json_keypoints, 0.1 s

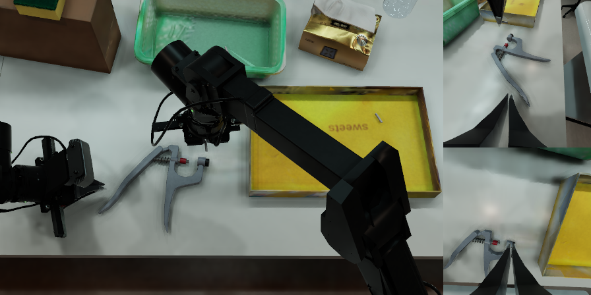R 355 16 58, 11 2 -99, 10 -99 -1, 2. L 274 199 35, 19 -74 -64, -97 -23 -2, 0. Camera 3 3 850, 39 -2 -92, 0 -100 2
{"right": {"points": [342.0, 13.6, 177.5, 353.8, 27.6, 58.4, 356.1, 5.3, 58.1]}, "left": {"points": [251.9, 287.8, 111.9, 264.5, 196.3, 34.6, 284.0, 201.0, 34.9]}}

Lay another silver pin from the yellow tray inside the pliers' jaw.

{"right": {"points": [336.2, 38.6, 168.0, 346.4, 48.9, 48.5, 347.6, 28.9, 48.5]}, "left": {"points": [251.8, 287.5, 111.9, 264.4, 196.1, 34.5, 283.9, 200.7, 34.8]}}
